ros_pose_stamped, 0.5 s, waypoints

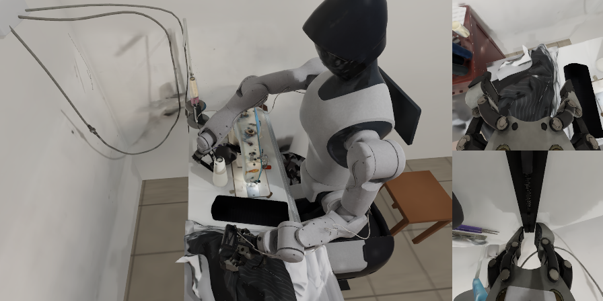R 560 -235 12, 27 -27 -93, 72 69 1, 22. L 455 351 225, 78 -21 -59, -27 -96 -1, 121. Camera 476 669 1108, -5 -65 -75, -100 9 -1
right_pose: {position: {x: 0.5601, y: -0.2348, z: 0.0120}, orientation: {x: 0.384, y: 0.903, z: -0.071, w: 0.178}}
right_gripper: {position: 0.0224}
left_pose: {position: {x: 0.4553, y: 0.3510, z: 0.2255}, orientation: {x: 0.883, y: -0.125, z: 0.448, w: 0.057}}
left_gripper: {position: 0.1206}

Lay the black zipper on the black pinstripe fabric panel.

right_pose: {position: {x: 0.5504, y: -0.2368, z: 0.0319}, orientation: {x: 0.390, y: 0.905, z: -0.059, w: 0.159}}
right_gripper: {position: 0.0000}
